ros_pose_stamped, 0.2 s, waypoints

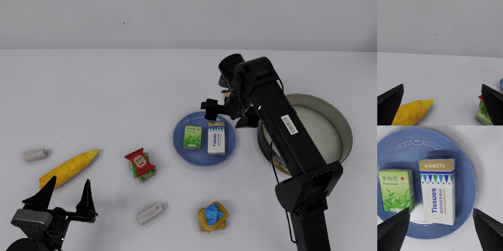R 436 -99 106, 9 15 -98, -8 -98 -16, 67. L 239 284 142, 99 -11 1, -11 -99 9, 88. Camera 16 -1 788, 52 1 -86, 2 -100 0
right_pose: {position: {x: 0.4361, y: -0.0991, z: 0.1062}, orientation: {x: -0.995, y: 0.044, z: -0.043, w: 0.078}}
right_gripper: {position: 0.0665}
left_pose: {position: {x: 0.2390, y: 0.2845, z: 0.1424}, orientation: {x: 0.704, y: -0.007, z: 0.707, w: 0.071}}
left_gripper: {position: 0.0878}

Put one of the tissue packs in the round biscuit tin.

right_pose: {position: {x: 0.4319, y: -0.0859, z: 0.1007}, orientation: {x: -0.995, y: 0.024, z: -0.031, w: 0.087}}
right_gripper: {position: 0.0677}
left_pose: {position: {x: 0.2390, y: 0.2844, z: 0.1425}, orientation: {x: 0.704, y: -0.007, z: 0.707, w: 0.071}}
